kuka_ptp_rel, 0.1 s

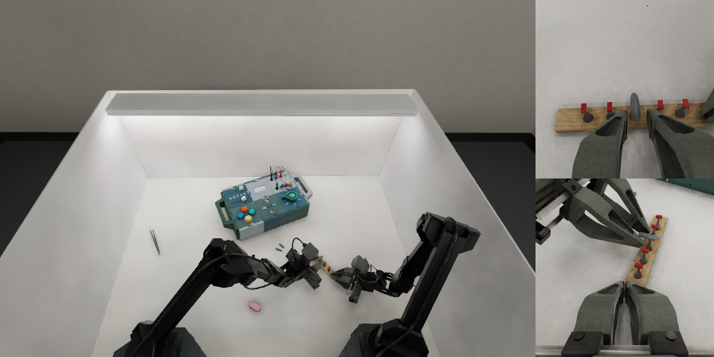R joints -29 36 59 -82 -56 -6, 261 -233 21, 41 71 -57, 86 -51 -2, 0. L joints -58 44 18 -8 -31 4, 313 -174 32, 50 -68 -53, -80 -60 1, 16. Camera -127 18 975, 67 -1 -74, -1 -100 1

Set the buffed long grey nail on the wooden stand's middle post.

; hold
